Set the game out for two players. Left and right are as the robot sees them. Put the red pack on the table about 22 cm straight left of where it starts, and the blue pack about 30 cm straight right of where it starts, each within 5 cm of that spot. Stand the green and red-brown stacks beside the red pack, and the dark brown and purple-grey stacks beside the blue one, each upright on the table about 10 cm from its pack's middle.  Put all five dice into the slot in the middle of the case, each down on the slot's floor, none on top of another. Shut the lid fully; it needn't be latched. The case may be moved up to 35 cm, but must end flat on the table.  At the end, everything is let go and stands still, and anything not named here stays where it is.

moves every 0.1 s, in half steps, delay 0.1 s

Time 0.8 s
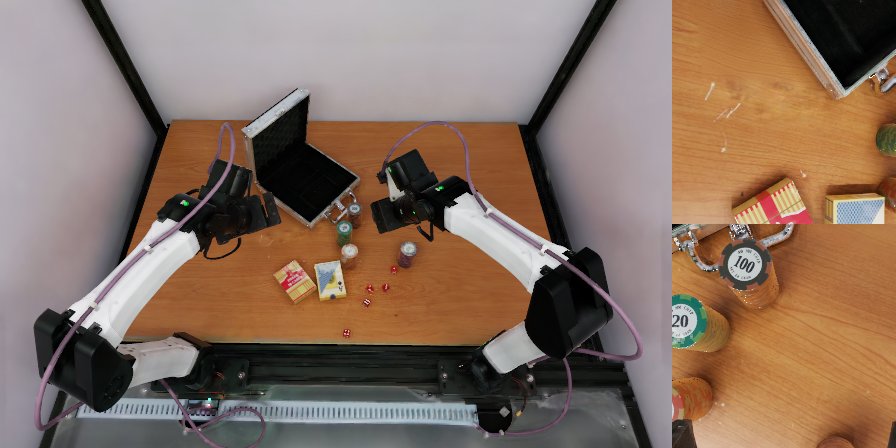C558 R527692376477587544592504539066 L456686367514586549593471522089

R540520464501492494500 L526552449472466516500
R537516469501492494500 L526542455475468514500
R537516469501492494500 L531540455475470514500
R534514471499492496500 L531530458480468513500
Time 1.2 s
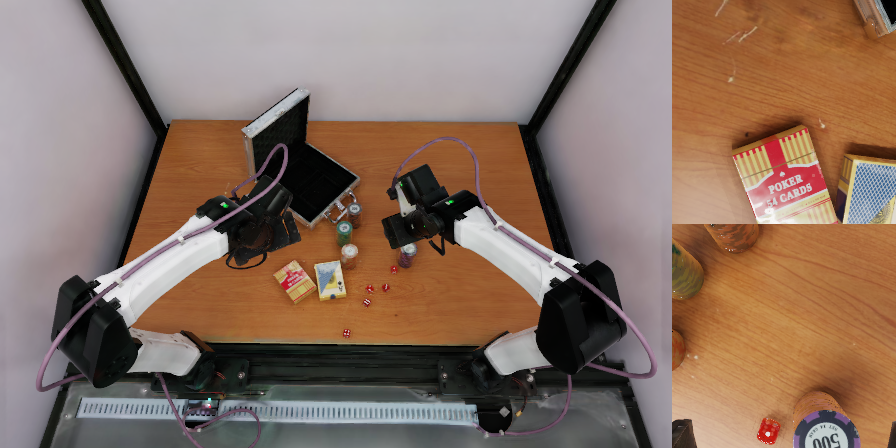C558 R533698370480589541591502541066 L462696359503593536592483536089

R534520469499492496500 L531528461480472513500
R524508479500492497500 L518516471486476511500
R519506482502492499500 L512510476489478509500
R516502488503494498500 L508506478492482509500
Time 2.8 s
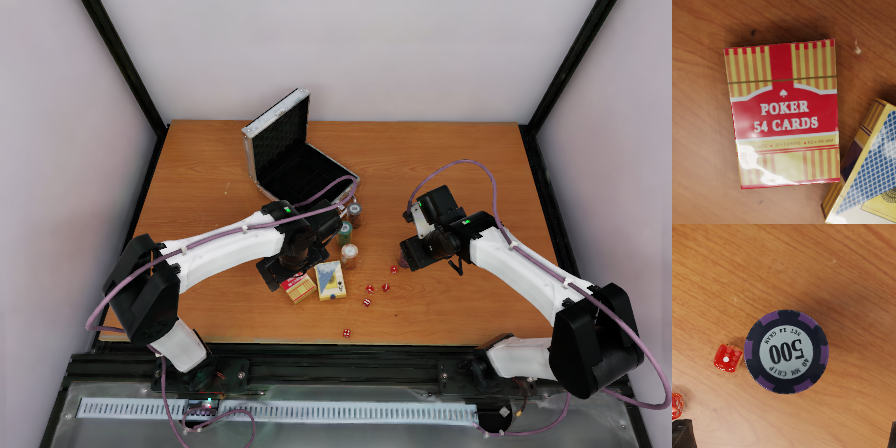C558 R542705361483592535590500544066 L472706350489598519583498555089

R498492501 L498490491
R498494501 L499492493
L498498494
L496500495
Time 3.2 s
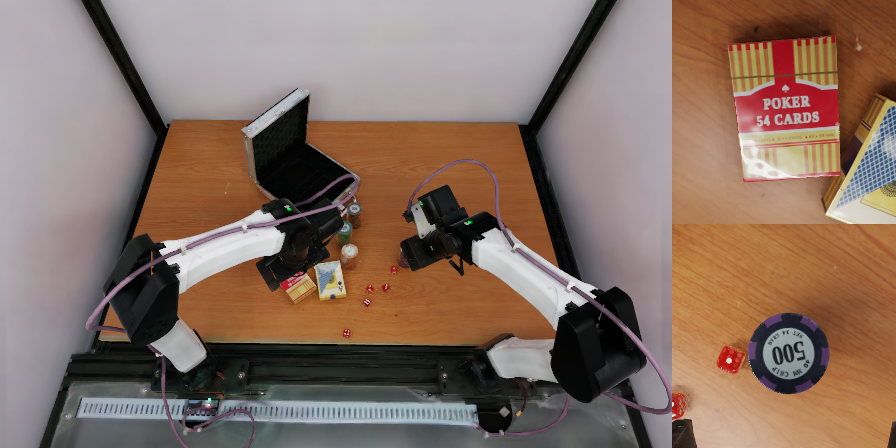C558 R542704361482591536589500545066 L472705349489598518583500555089

hold
hold
hold
hold
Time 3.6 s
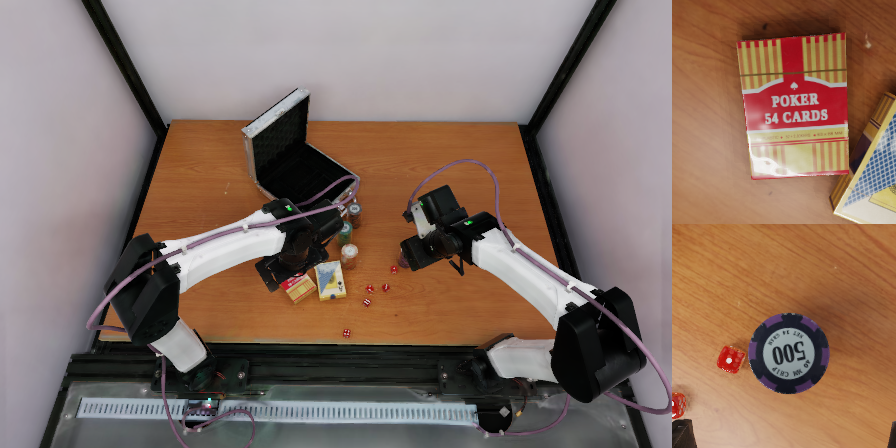C558 R542704361482591536589500545066 L472705348488598517583501556089

R496518505 L502524506502498499491
R493532511 L502546509502496499491
R489548516 L500570513502492499494
R486554521 L495588514500490500500
R485552527 L496584518500490497500
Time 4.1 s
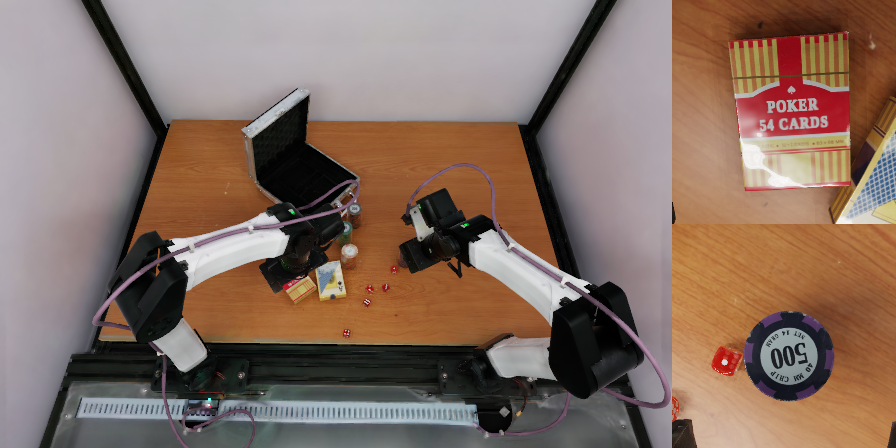C558 R542710361483592535589500545066 L472712349486598516582502557081

R484542528 L498574520504490495500
R484532528 L499560521505490494500
R487520523 L498542517504492495500
R489518519 L498536514505494496500
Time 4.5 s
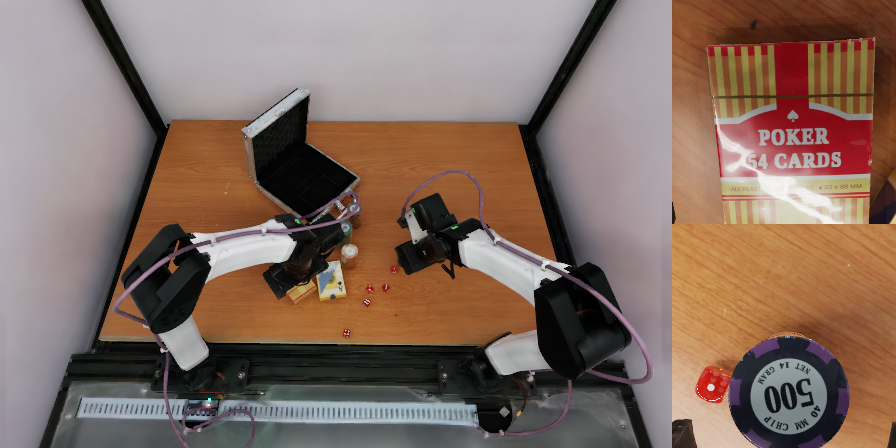C558 R541716364482592535589500545066 L472721350487598516581501559081

R492518516 L493534511503494498500
R491520512 L489536509
R493522511 L486534508
R493518511 L486532508
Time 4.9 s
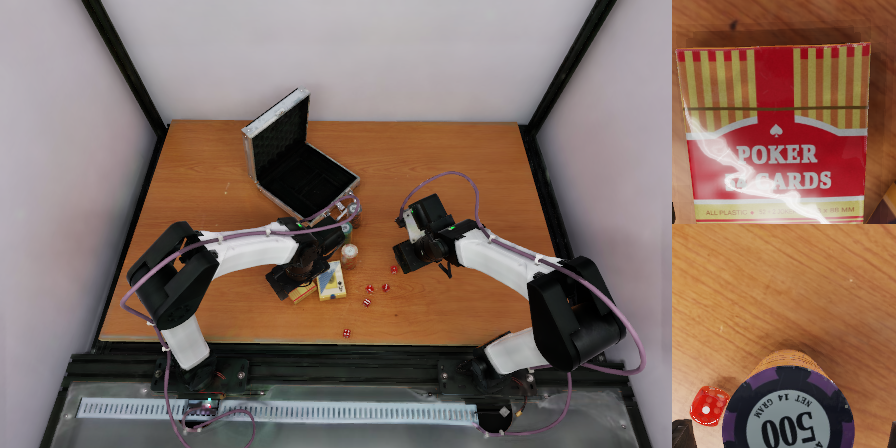C558 R540718365482591536589500545066 L473724351488598516580500560081

R493518511 L485530507
R493518511 L485530507
R493516508 L485528507
R496514505 L486522505
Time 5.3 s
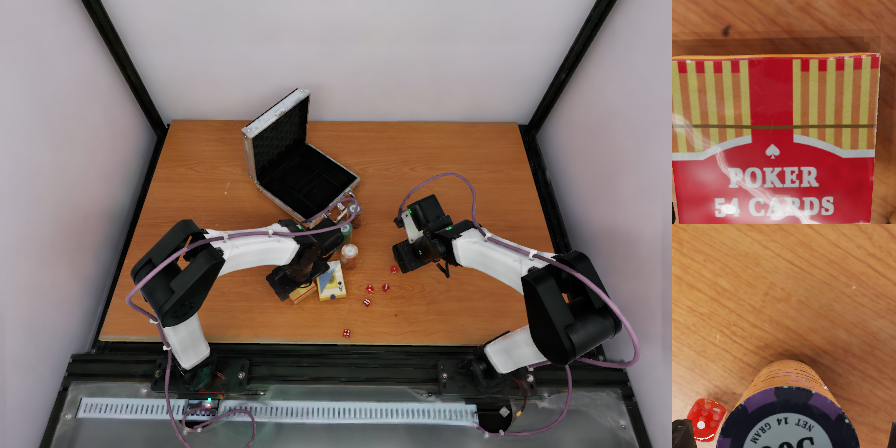C558 R539719366482591536589500545066 L473727352488598517580500560081

R495510504 L487516503
R497508502 L486512501
R496508501 L486512501
R497508502 L486512501
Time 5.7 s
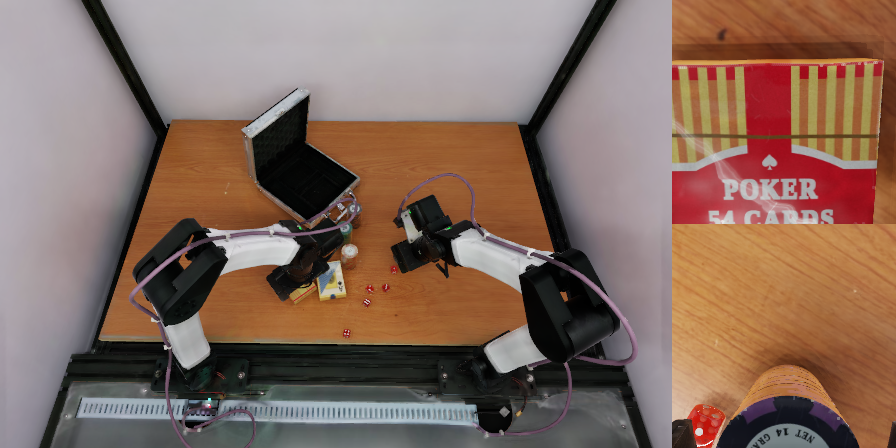C558 R539720367482591537589500545066 L472728352488598517579499561081

R498508501 L488510501
R500504500 L494504502
hold
hold
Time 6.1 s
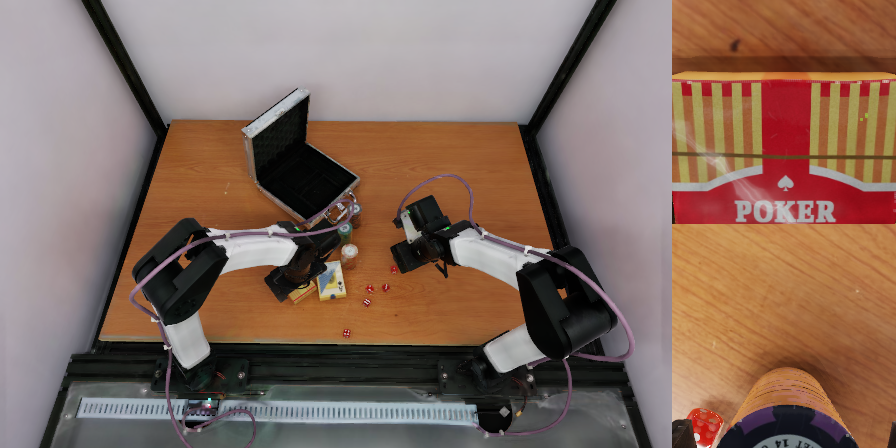C558 R539721367482591536589500545066 L471729352488598517579499562081

hold
hold
R500500500500502500460 L497500500498502501460
R500500500500502500460 L497500500498502501460
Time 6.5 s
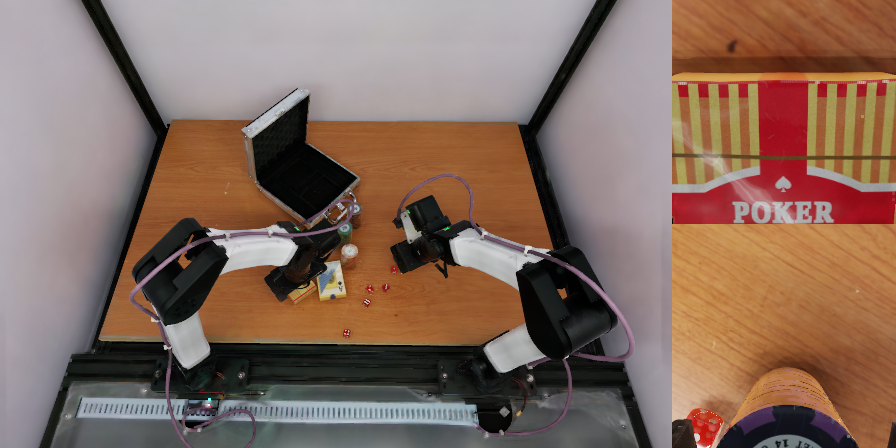C558 R539721367482591536589500545052 L471729352488598517579500561067

R500500500500502500460 L497500500500500500460
R500500500500502500461 L500500500500500500460
R500500500500502500461 L500500500500500500460
R500500500500500500461 L499500498500500500460
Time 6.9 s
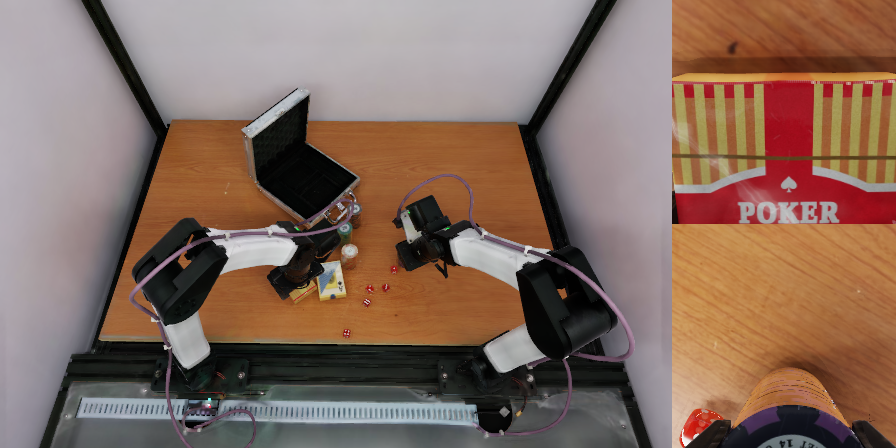C558 R539721367482591536589500545039 L471729352488598517579500561066

R510478497 L489480499
R524456494 L479462499
R549444488499510498490 L452452500500508500490
R568434483502520499490 L433442499502518499490
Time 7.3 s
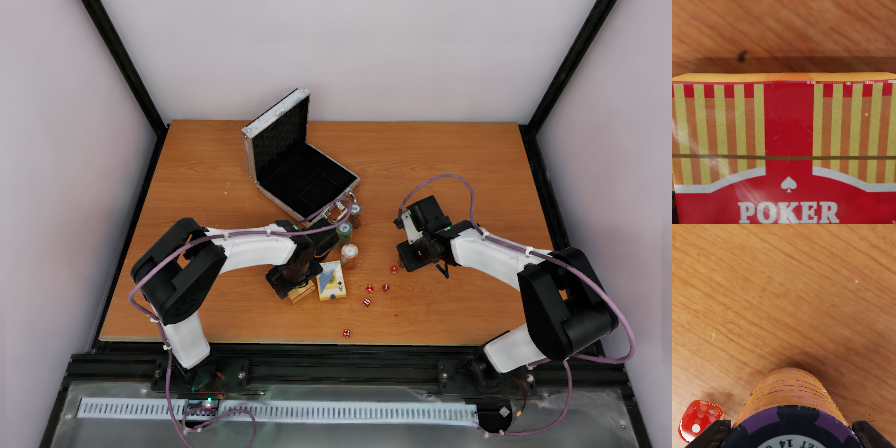C558 R542720365483593534590500543039 L468727353487598516579501561066

R559436492506520501490 L438448498502522499490
R565452490506524501490 L434460496502530499490
R575470485504528499490 L432474497500536500490
R576482481502528499490 L431484496499534498490
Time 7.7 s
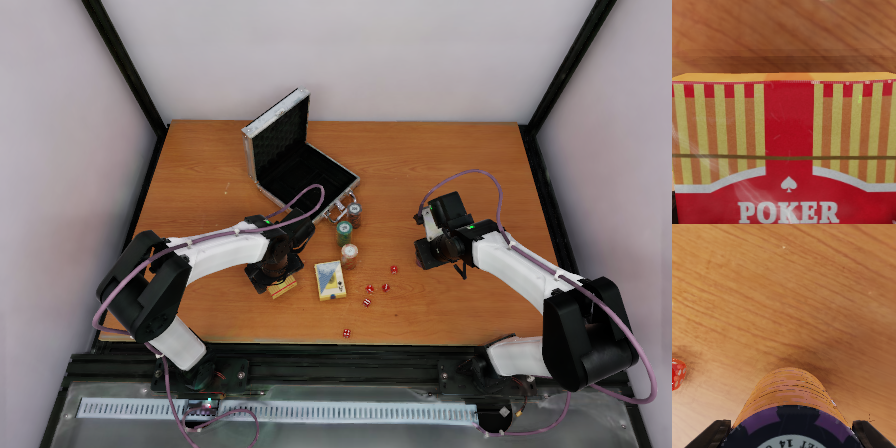C558 R552713363487592537595501532039 L456722352488598517584502554066

R582486479503532498490 L431484503502538496490
R582486482504532499490 L435486508504542495490
R576488487504530499490 L441488508505540494490
R579490484504532499490 L440488511505542494490
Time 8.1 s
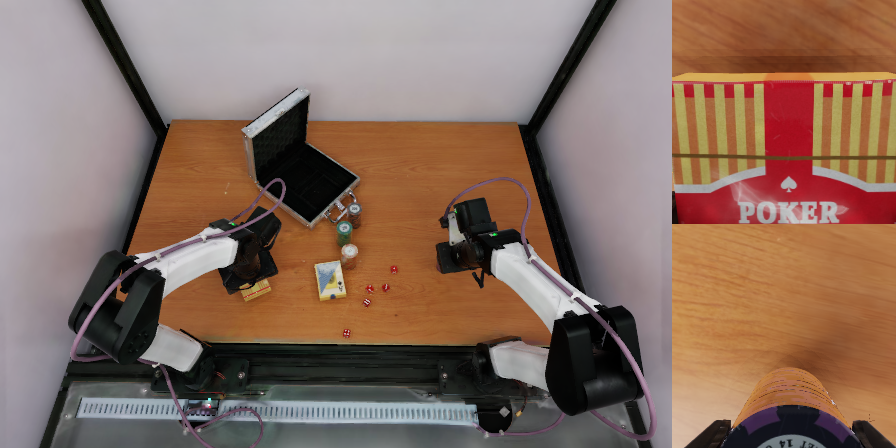C558 R565713359494592538599501514039 L441722350489598515590504543066

R581490483506532498490 L440490514508546494490
R575492485506530498490 L444490516508544494490
R579494484505530496490 L439494517508546494490
R573496486503526498490 L445496520508546494490
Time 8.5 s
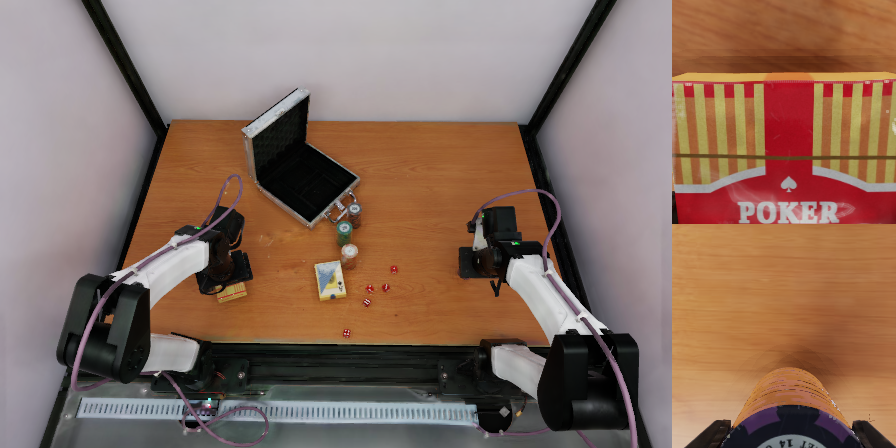C558 R576714356501592539600501496039 L429723350492599515595503530066

R570500489503524498490 L448498521511544494490
R548496493505516496490 L470496521511538494490
R532502498506506498490 L486500524514532495490
R524504504508502497490 L494504525514526495490
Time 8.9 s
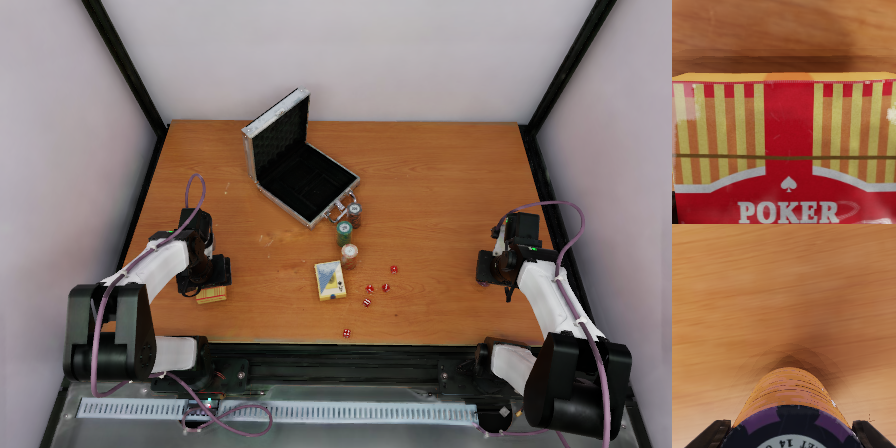C558 R585716353507593536598500481039 L421724349495599514598503518066

R526506508509500495490 L493510523514520495490
R525504513512500496490 L490510523512514496490
R522500518512498496490 L495510526511512494490
R519498521512498496490 L498508527511512494490
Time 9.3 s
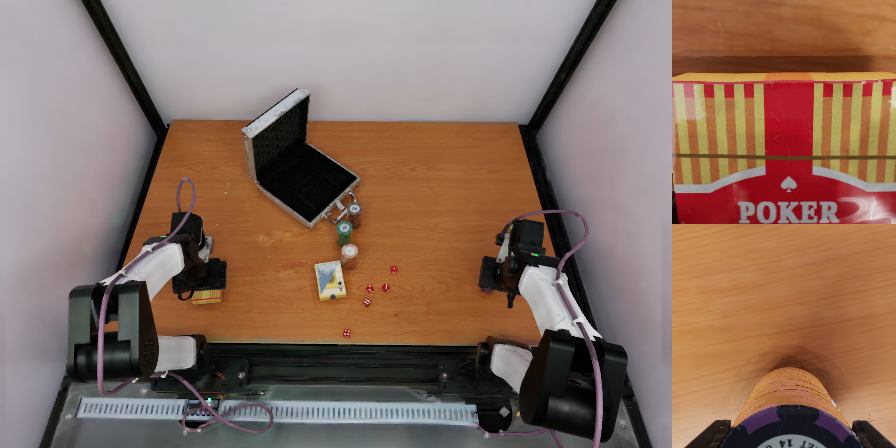C558 R589720350508593535597500477039 L418727349497599516600502510066

R517496522512496496490 L500506526511510494490
R516498521510496497490 L498506524511510494490
R518500519509498495490 L498508520509508495490
R512500516508496497490 L499508518508506497490
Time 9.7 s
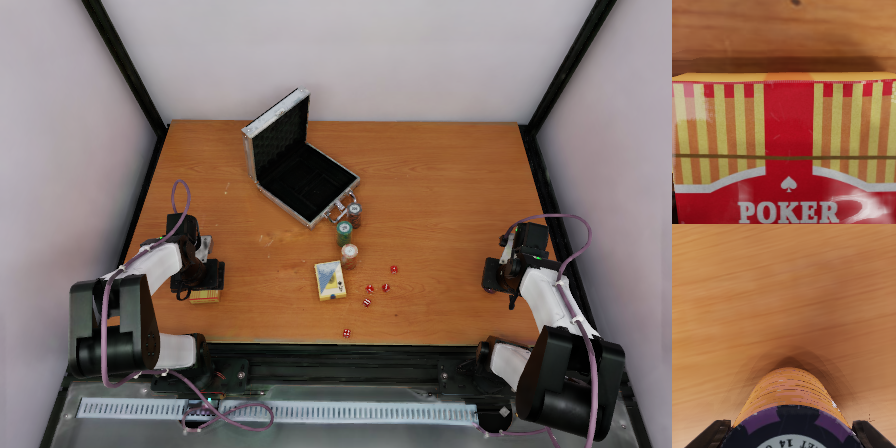C558 R591721351509592537597500475039 L416728350499598518600500506066

R510498513505496496490 L501506514506504498490
R506498508503494498490 L504504512
R503498508503494498490 L505504509
R503498508503494498490 L503504508
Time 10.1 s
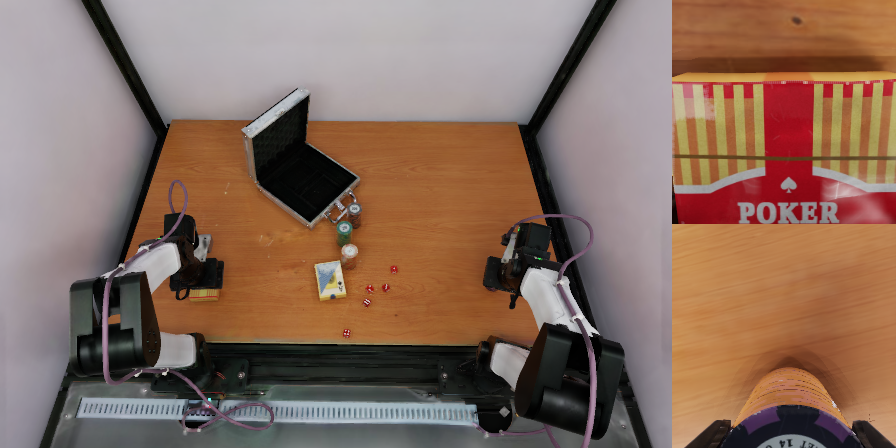C558 R592721352510592538597500475039 L416729351499598519600500505066

R503498508502494496490 L503504508
R502498506 L504504505
R501498504 L504504505
L504504505
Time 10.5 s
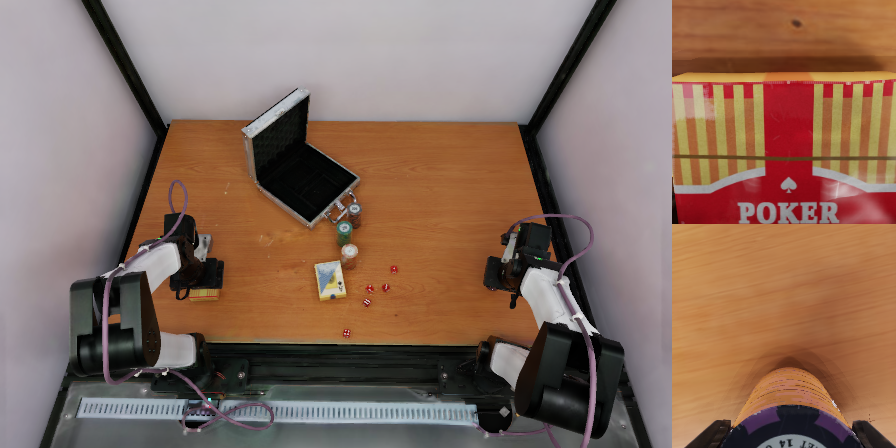C558 R592721352510592539597499477039 L416729351499598519600500505066

L504502505
L504504505
L504504505
L504504505
L504504505
R501498502501502502527 L504504505502500499520
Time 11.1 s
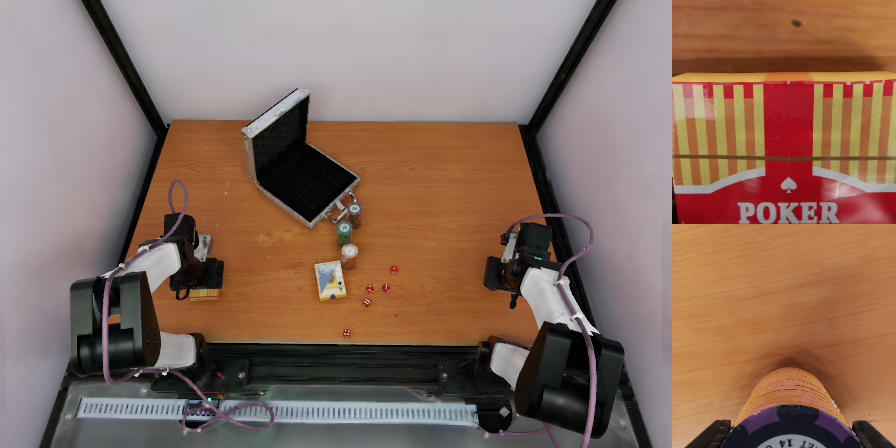C558 R592721352510591539597499477039 L416729351499598519600500505066

R501498502501502502527 L504504505502502499520
R501500502501502502526 L504504505502500499519
L503496508
R499502496 L503494508
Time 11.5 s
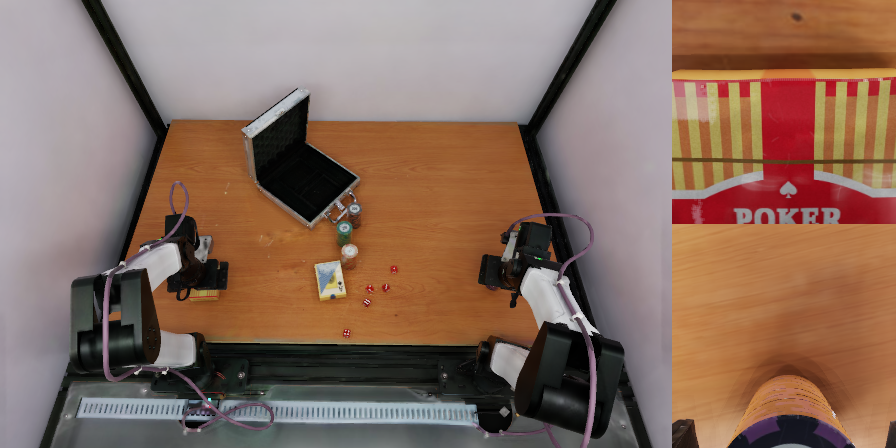C558 R592720353510591541597499477065 L416730351499598519600500505084

R498502494 L502494506
R498502494 L502494503
R504478492 L502490503
R508452491 L502484503
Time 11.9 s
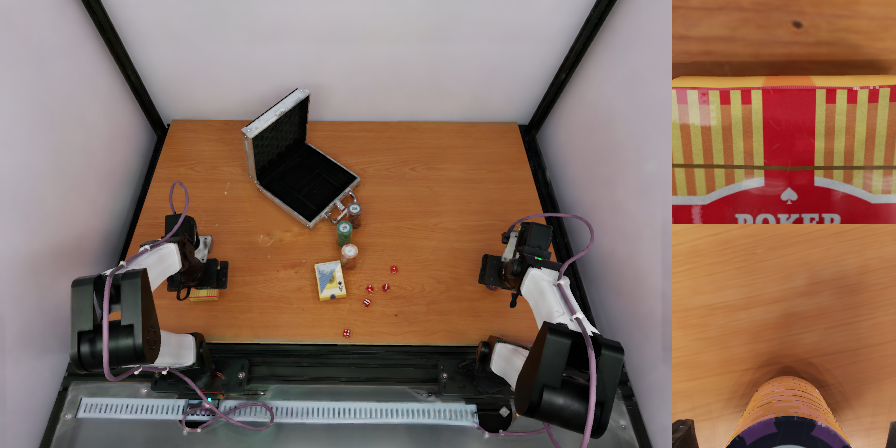C558 R592721353510591540597499477065 L416730352499598519600500505084

R493426498 L502480503
R476408511500496500500 L501476504
R462418509497494500500 L501472507
R441450508493496501500 L500470510
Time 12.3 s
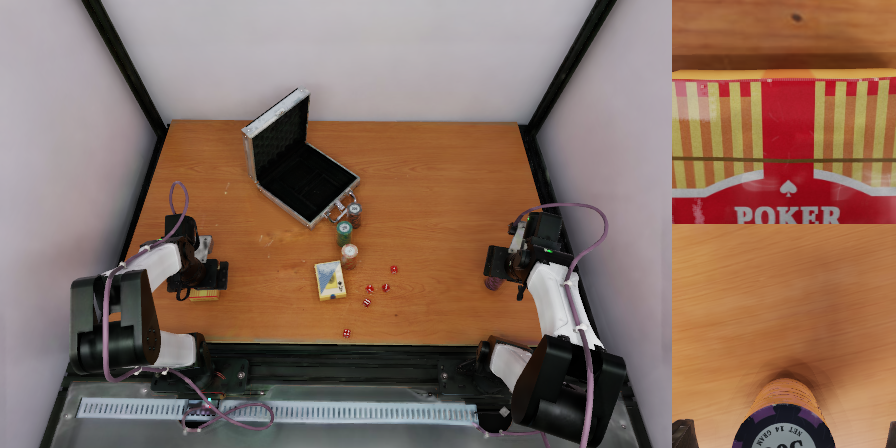C558 R591708356509590543598500479065 L416729351499598518600500505084

R431474508490500500500 L500470510
R421484513492504499500 L501470507
R423488522494506499500 L501470507
R426488529498510497500 L501468507
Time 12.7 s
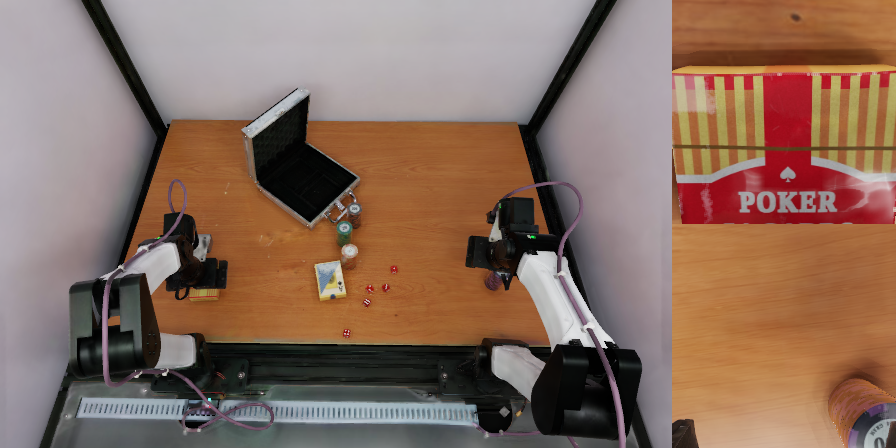C558 R577706359505591540599501486065 L416728351499598519600500505084

R430490534500512497500 L500468510
R457490526502514496500 L500474510
R456488529505514496500 L501474507
R451484535506512495500 L501474507
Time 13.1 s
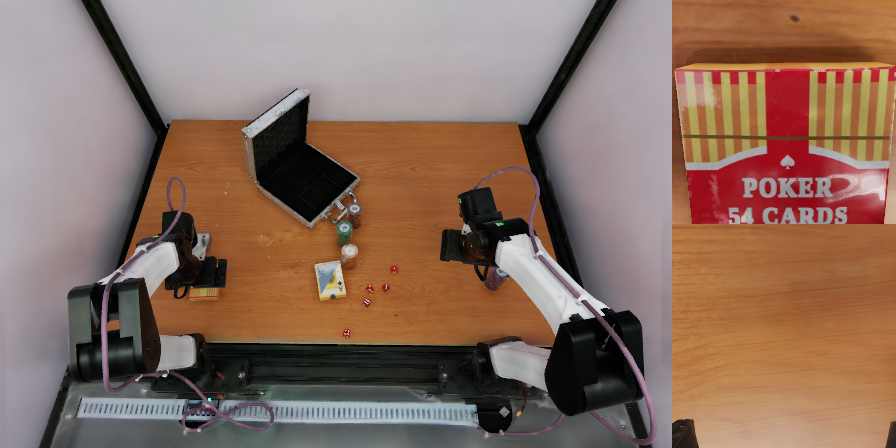C558 R567707361505593537599500486065 L416726351499598519600500505084

R432482546506508495500 L501470507
R445484537506506498500 L500472510
R450484536508508497500 L501470507
R447484539509508498500 L499468506
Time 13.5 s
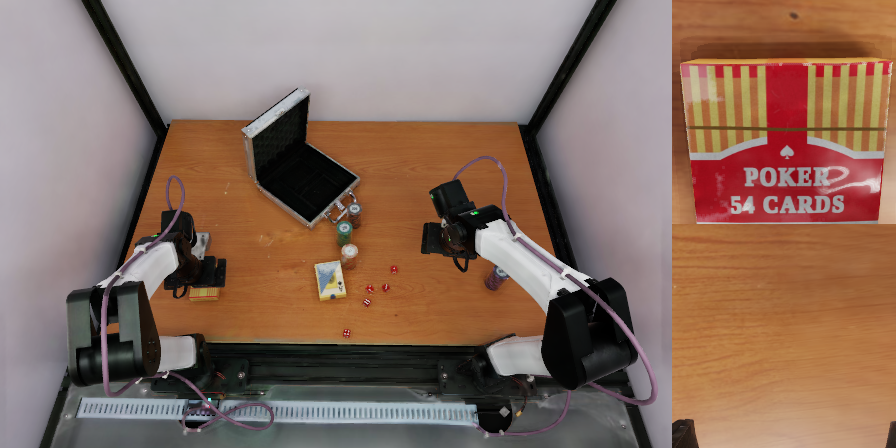C558 R557707366506593537599500485065 L416725350499598519600500505084

R427482546508504497500 L501462504
R444486536508504497500 L501466507
R447486536508506497500 L502466506
R444486536508506497500 L501468502
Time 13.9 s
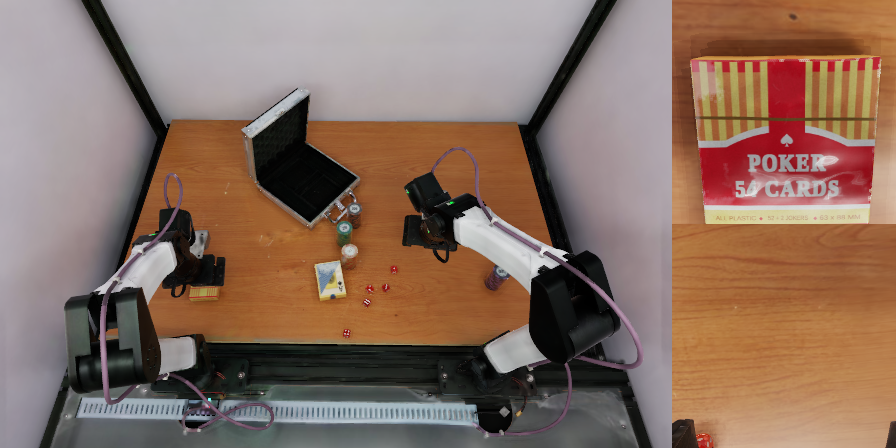C558 R547707370505593537599500487065 L416722350499598519600500505084

R426484545508504497500 L501464502
R443488531506504495500 L501468504
R446490529505504496500 L501466504
R446488529504506495500 L501468502
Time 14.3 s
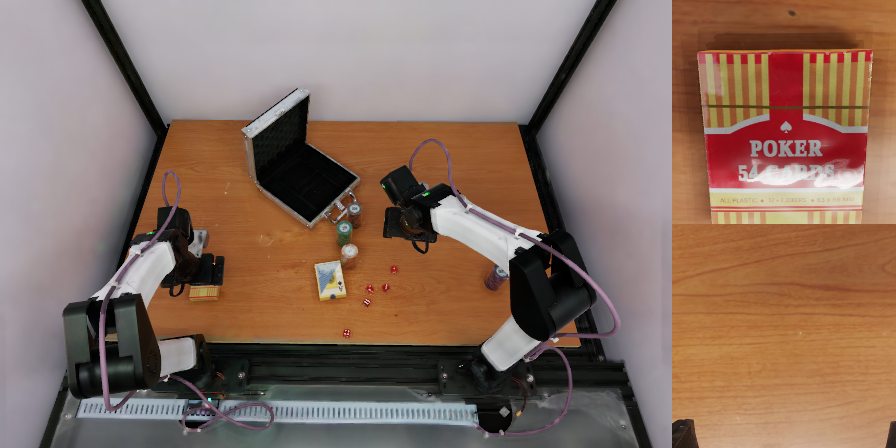C558 R536707376504592538599501488065 L416720350499598519600500505084

R428486538504504495500 L501464502
R447490526504502495500 L501466504
R450494521502502493500 L501466504
R450492521501504492500 L501466502
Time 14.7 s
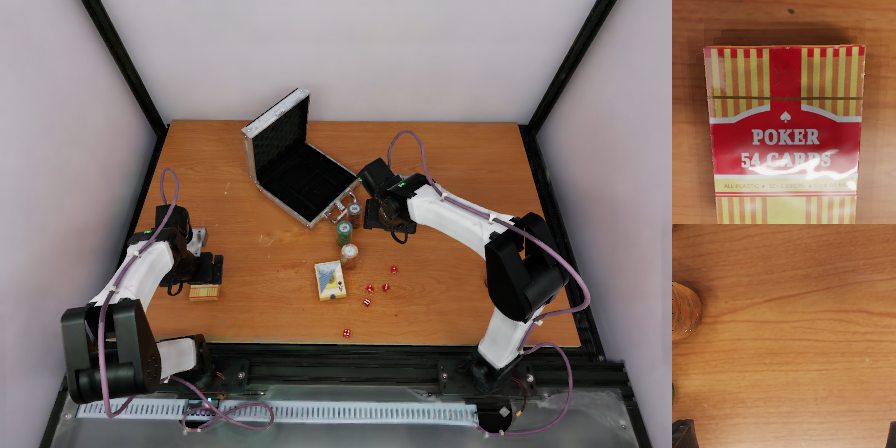C558 R526707381503592539599501489065 L416718349499598519600500505084

R435488530504502492500 L500464500
R446494522502502493500 L501468502
R463496511501502492500 L501470502
R475494510501504492500 L501472502
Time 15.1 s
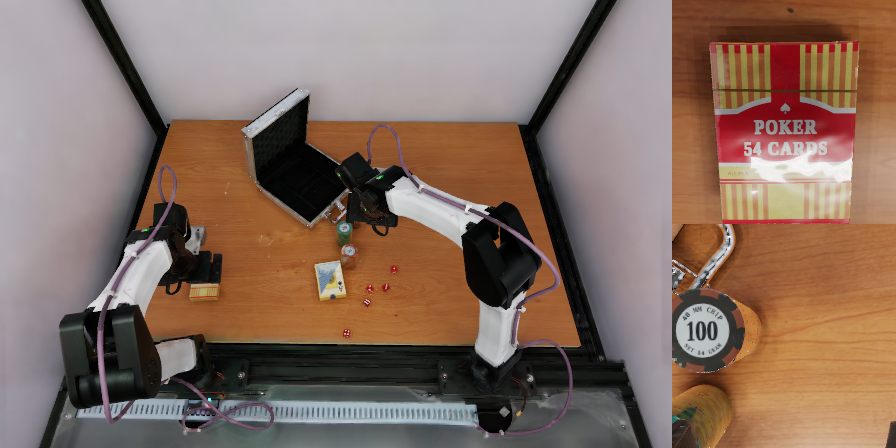C558 R516706386502592540599502490065 L416716349499598519600500505084

R473490514503504490500 L500472503
R473492511501502492500 L501472504
R479494506501502492500 L501474504
R488494504501502492500 L501474504
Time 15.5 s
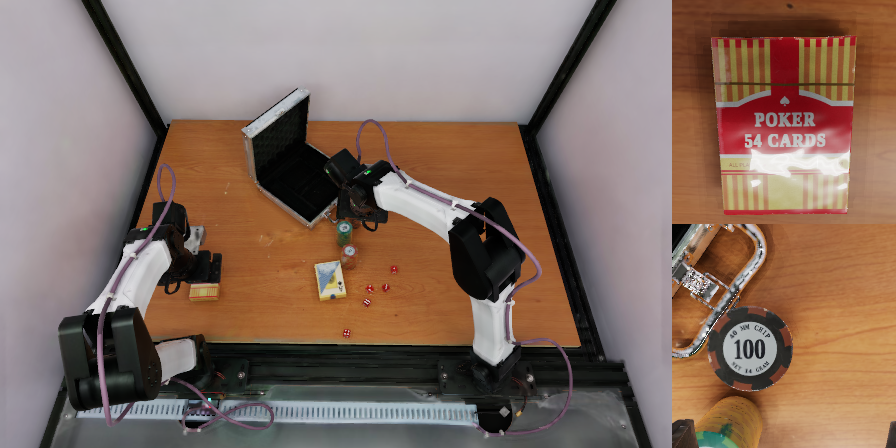C558 R510706389502592539599502490065 L416714348499598519600500505084

R490494503501502492500 L499474506
R490494503501502492500 L499474506
R487494503503502490500 L499476506
R488494501503502490500 L499476506
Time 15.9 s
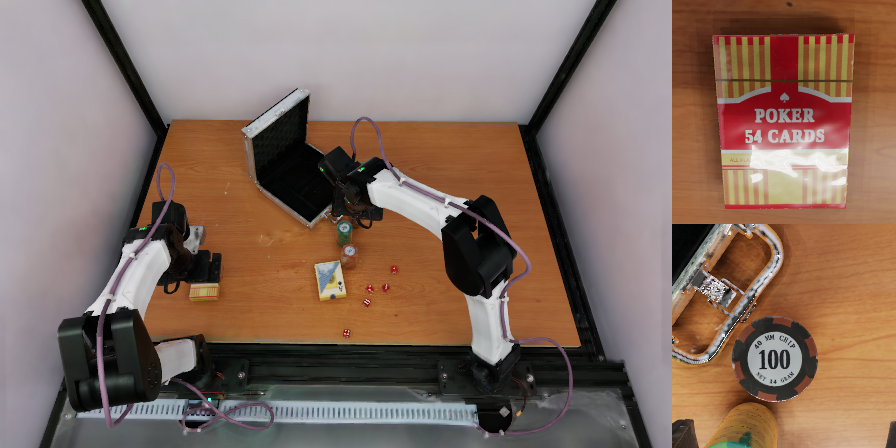C558 R507706390502592539600502490065 L416714348499598518600500505084

R494494499504502492500 L499476506
R500492497502502493500 L499478506
R506492498502504493500 L499478506
R506492498502504493500 L499480506
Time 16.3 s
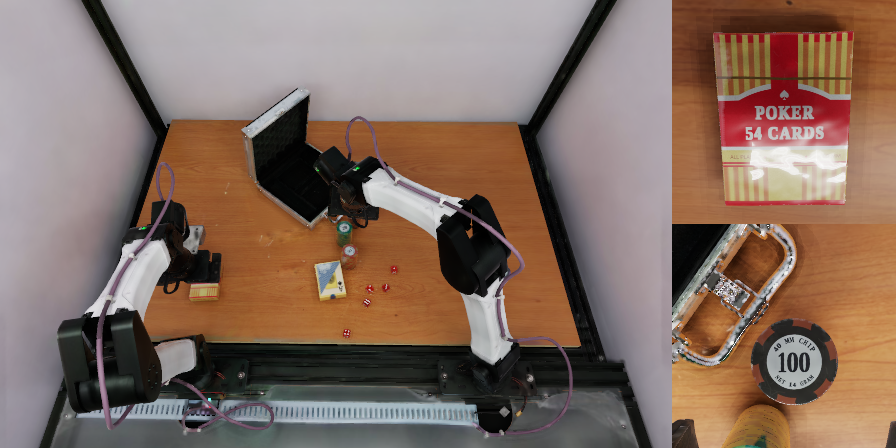C558 R506707390503592539600501491065 L417713348499598518600500505084

R506492498502504493500 L499482506
R504492499502502493500 L500490503
R504494499502502493500
R503498498501502494500
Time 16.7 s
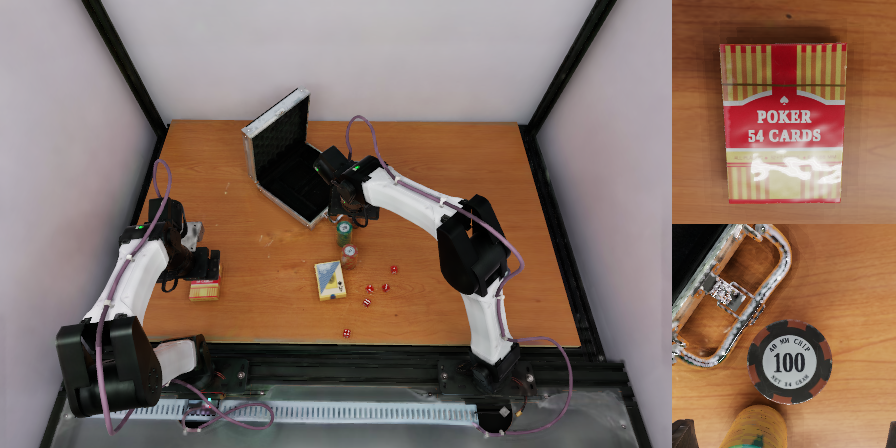C558 R506706390504592540599500490065 L416711349500598521600499505084

hold
hold
hold
hold
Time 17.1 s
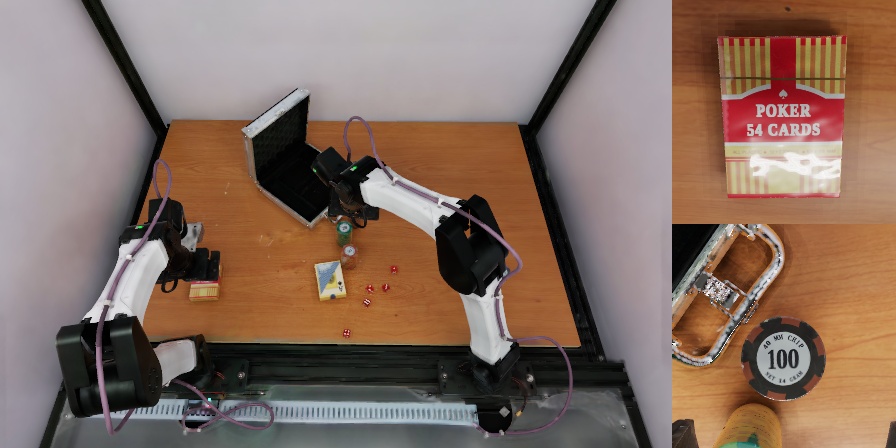C558 R507706390507592540599498489065 L417711348500598520600499505084

hold
R497498502
hold
hold
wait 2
